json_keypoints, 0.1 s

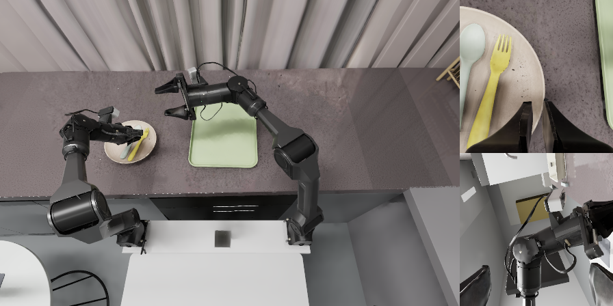R 300 147 271, -12 99 -10, -17 -12 -98, 79. L 279 280 105, 41 -36 -83, -9 -93 36, 8. Camera -187 -39 829, 49 -1 -87, -1 -100 1
{"right": {"points": [314.3, 28.9, 282.8, 308.4, 153.4, 319.4, 291.8, 141.6, 222.3]}, "left": {"points": [229.6, 323.3, 205.2, 278.0, 266.7, 110.0, 280.6, 292.9, 100.0]}}

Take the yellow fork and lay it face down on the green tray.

{"right": {"points": [314.3, 29.0, 282.8, 308.5, 153.5, 319.9, 291.7, 141.6, 221.7]}, "left": {"points": [227.5, 332.6, 200.0, 267.7, 280.4, 98.5, 271.8, 309.5, 89.8]}}
